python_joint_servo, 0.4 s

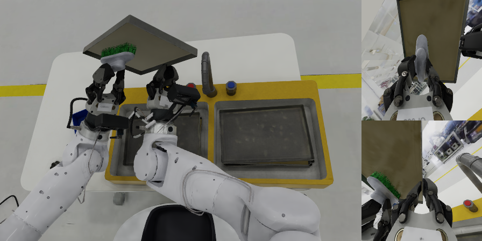R joints -52 -76 7 -68 14 10 -74, 556 -56 311, 96 -7 28, 17 -66 -73, 3. L joints 77 -81 -59 -69 126 38 34, 521 53 359, 71 -45 55, 18 -63 -75, 22. Camera 145 -211 867, 42 17 -89, 4 -98 -17
right.servo_j([-0.907, -1.328, 0.128, -1.193, 0.251, 0.174, -1.294])
right.gripper.move(0.003)
left.servo_j([1.348, -1.407, -1.024, -1.197, 2.194, 0.672, 0.585])
left.gripper.move(0.022)

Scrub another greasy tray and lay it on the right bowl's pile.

right.gripper.move(0.000)
left.servo_j([1.389, -1.464, -0.960, -1.411, 2.391, 0.599, 0.322])
left.gripper.move(0.000)
